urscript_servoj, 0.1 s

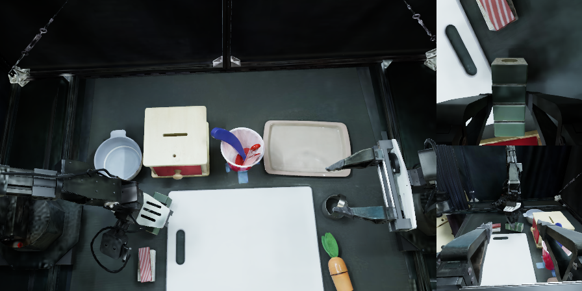R joints 0 -56 68 1 -14 1, -4 -166 307, -2 100 0, 100 1 -3, 63. L joints 4 -6 50 -4 37 119, 13 187 46, -4 -17 -98, 39 90 -17, 36. Camera -143 27 918, 35 0 -94, -3 -100 -2
servoj([0.0004, -0.9692, 1.1846, 0.0231, -0.2368, 0.0191]) # right
rq_move(0) # right
servoj([0.0620, -0.1121, 0.8644, -0.0691, 0.6380, 2.0777]) # left
rq_move(107) # left

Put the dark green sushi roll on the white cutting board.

servoj([0.0302, -0.1247, 0.7143, -0.0026, 0.8693, 1.9929]) # left
rq_move(255) # left
